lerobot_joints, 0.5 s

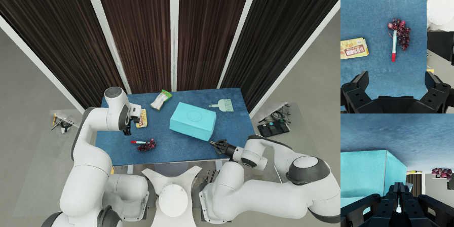R joints 68 -36 -121 -163 57 137 -30, 312 -258 78, 50 80 -33, -85 53 1, 1. L joints -1 -42 1 -154 1 111 44, 324 251 313, -1 1 -100, -100 -1 1, 85. Camera -87 -5 1213, 48 3 -88, 2 -100 -2
{"right_j1.pos": 68.5, "right_j2.pos": -35.6, "right_j3.pos": -120.7, "right_j4.pos": -163.2, "right_j5.pos": 56.8, "right_j6.pos": 136.7, "right_j7.pos": -30.5, "right_grip.pos": 2, "left_j1.pos": -0.5, "left_j2.pos": -41.8, "left_j3.pos": 0.6, "left_j4.pos": -153.8, "left_j5.pos": 0.7, "left_j6.pos": 111.4, "left_j7.pos": 44.1, "left_grip.pos": 100}

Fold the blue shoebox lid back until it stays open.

{"right_j1.pos": 69.9, "right_j2.pos": -43.7, "right_j3.pos": -120.2, "right_j4.pos": -161.9, "right_j5.pos": 57.9, "right_j6.pos": 139.5, "right_j7.pos": -31.2, "right_grip.pos": 0, "left_j1.pos": -0.5, "left_j2.pos": -41.8, "left_j3.pos": 0.6, "left_j4.pos": -153.8, "left_j5.pos": 0.7, "left_j6.pos": 111.4, "left_j7.pos": 44.1, "left_grip.pos": 100}
